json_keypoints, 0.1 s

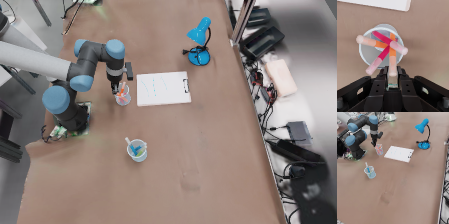R 245 83 138, -23 -6 -97, 16 -99 3, 14. Camera 478 -534 1081, 3 45 -89, 100 -7 0
{"arm": {"points": [272.7, 90.6, 254.1, 242.5, 100.1, 137.1, 247.9, 66.2, 138.0]}}

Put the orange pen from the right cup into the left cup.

{"arm": {"points": [272.0, 92.1, 254.2, 242.6, 95.8, 137.4, 246.3, 73.0, 138.0]}}
